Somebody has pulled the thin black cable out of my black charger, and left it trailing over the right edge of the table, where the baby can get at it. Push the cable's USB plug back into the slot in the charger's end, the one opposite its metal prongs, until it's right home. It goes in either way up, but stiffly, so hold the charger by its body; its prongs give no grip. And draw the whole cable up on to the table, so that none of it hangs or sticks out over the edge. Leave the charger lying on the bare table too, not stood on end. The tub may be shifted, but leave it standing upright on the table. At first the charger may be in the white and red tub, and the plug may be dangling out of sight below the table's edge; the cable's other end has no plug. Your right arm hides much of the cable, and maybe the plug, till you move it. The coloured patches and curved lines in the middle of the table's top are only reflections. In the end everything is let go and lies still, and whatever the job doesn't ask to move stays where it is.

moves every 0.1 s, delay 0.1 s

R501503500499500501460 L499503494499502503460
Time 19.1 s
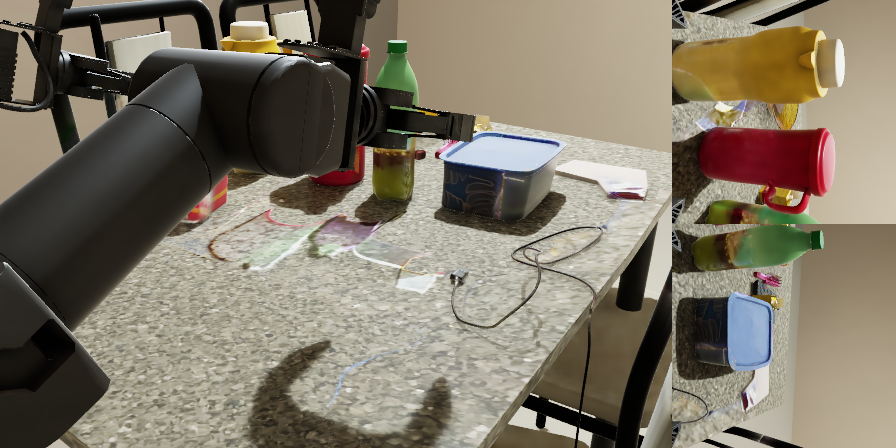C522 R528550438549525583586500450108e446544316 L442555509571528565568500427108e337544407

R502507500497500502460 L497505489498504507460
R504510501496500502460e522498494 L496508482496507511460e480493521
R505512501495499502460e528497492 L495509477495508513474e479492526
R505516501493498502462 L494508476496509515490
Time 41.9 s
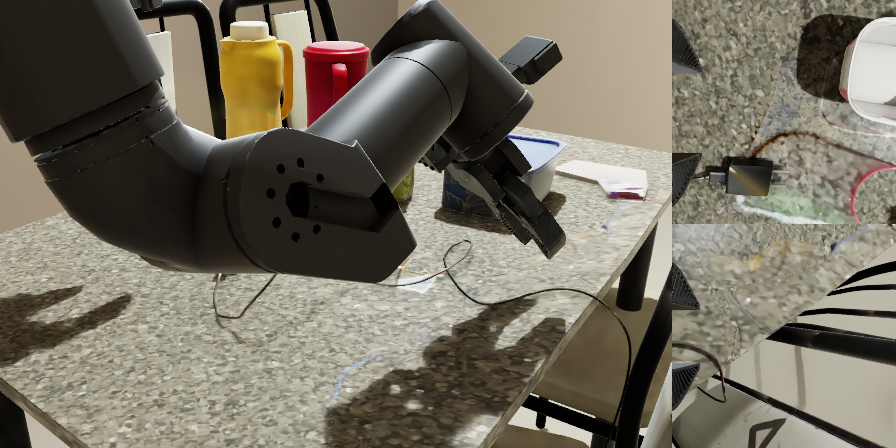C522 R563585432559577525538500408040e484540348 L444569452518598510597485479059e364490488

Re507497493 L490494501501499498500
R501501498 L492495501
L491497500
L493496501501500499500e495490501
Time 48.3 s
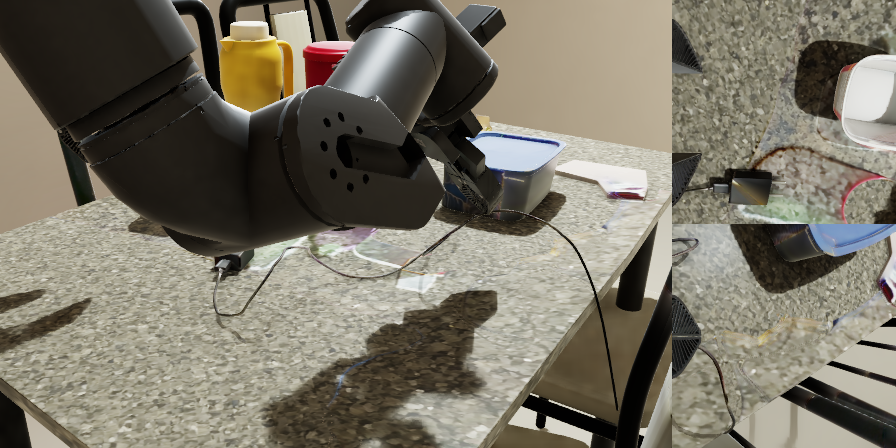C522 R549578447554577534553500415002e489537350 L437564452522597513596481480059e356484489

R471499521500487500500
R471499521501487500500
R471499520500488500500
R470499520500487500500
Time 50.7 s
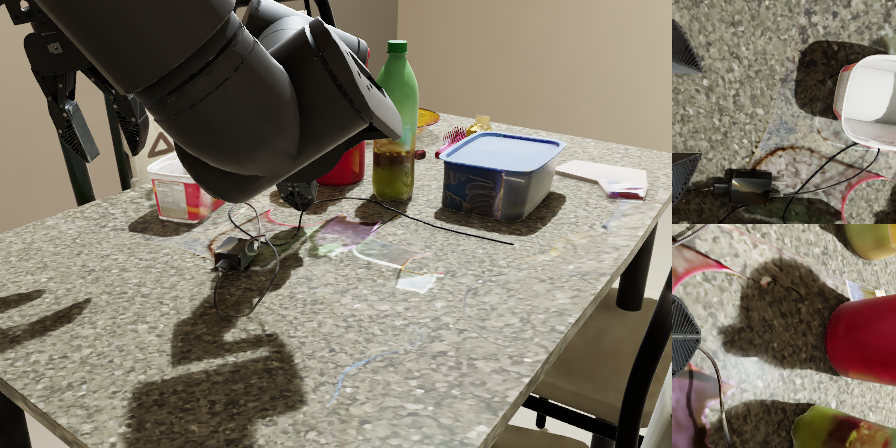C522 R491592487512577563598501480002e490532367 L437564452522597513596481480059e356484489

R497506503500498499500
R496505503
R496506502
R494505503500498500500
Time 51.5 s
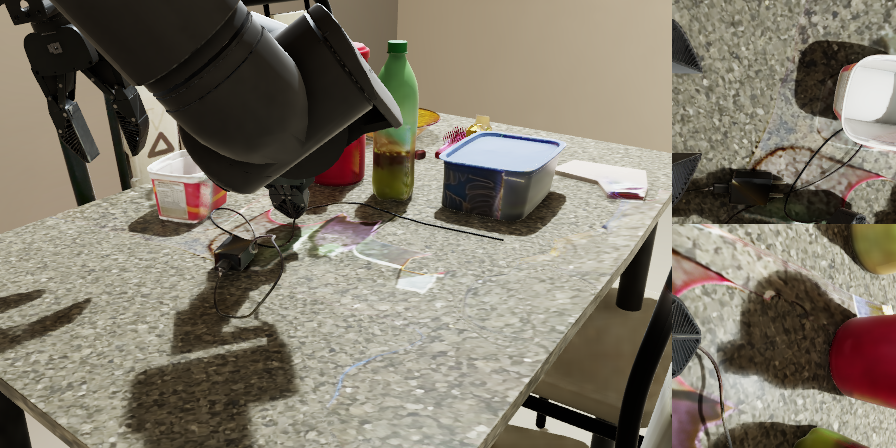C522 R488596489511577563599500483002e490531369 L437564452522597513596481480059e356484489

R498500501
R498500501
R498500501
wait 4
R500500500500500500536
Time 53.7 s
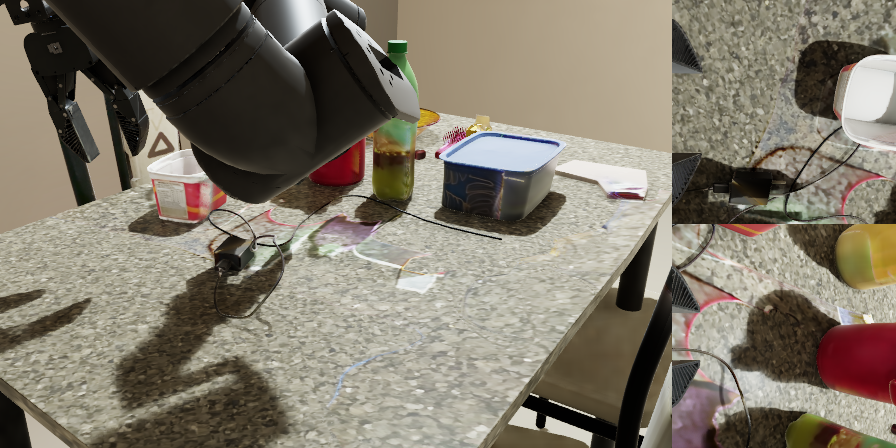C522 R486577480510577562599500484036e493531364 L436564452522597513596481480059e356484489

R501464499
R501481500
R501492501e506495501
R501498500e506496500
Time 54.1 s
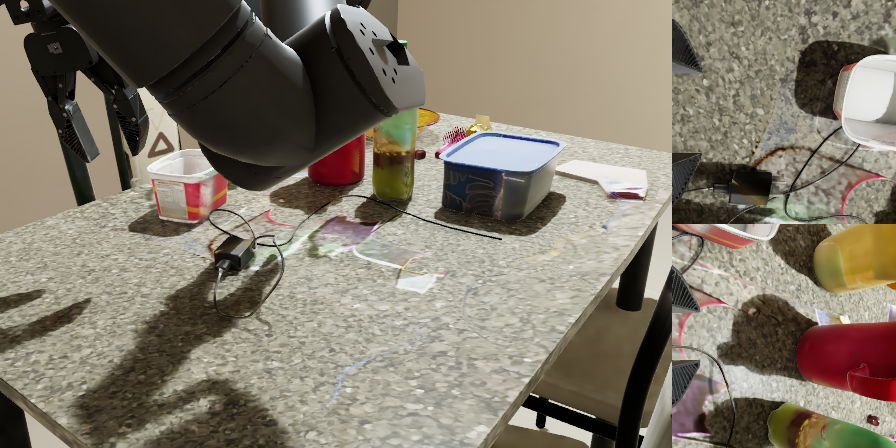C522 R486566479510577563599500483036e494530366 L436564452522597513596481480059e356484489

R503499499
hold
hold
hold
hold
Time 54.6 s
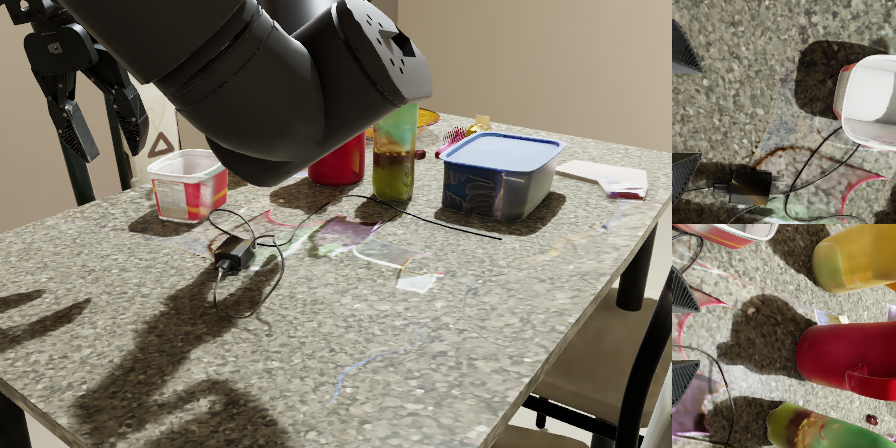C522 R486566479510577563599500483036e495529366 L436564452522597513596481480059e356484489

hold
hold
hold
hold
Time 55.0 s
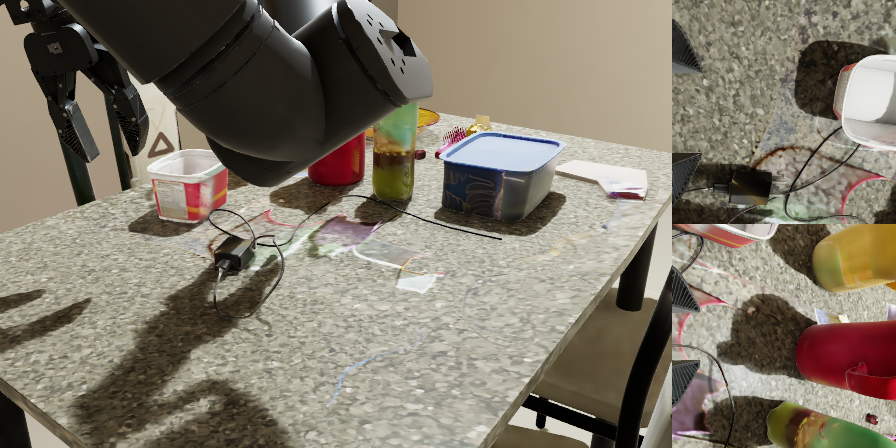C522 R486566479511577563599500483036e495529366 L436564452522597513596481480059e356484489

hold
hold
hold
hold
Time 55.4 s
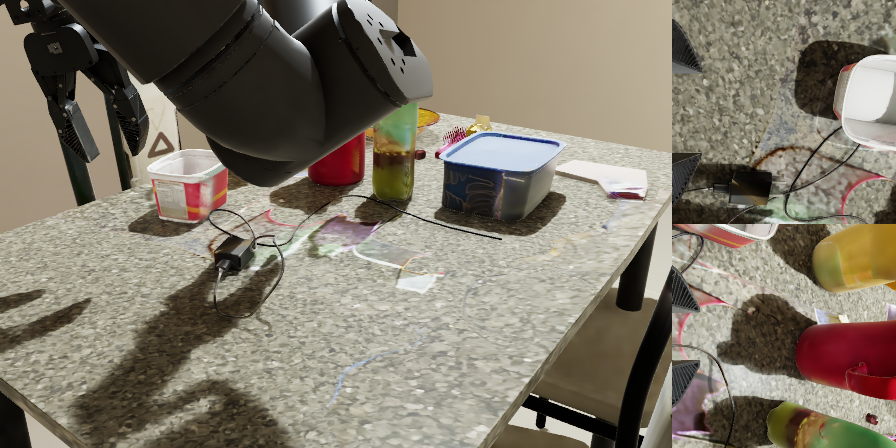C522 R486566479511577563599500483036e495529366 L436564452522597513596481480059e356484489

hold
hold
hold
hold
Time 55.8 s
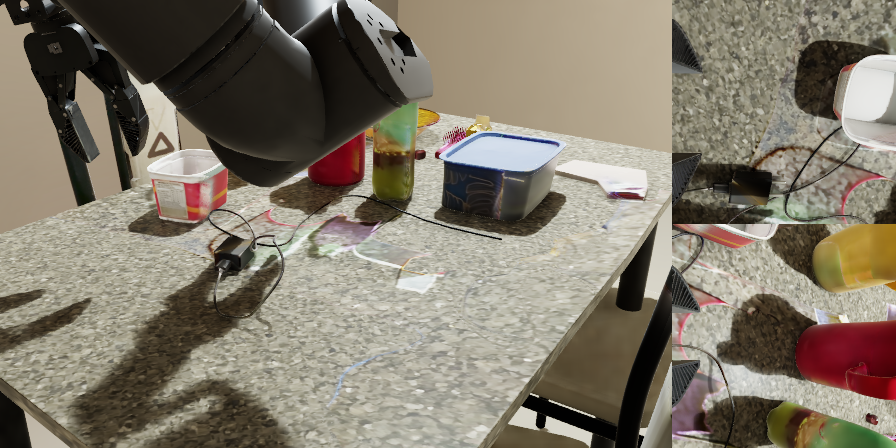C522 R486566479511577563599500483036e495529366 L436564452522597513596481480059e356484489

done
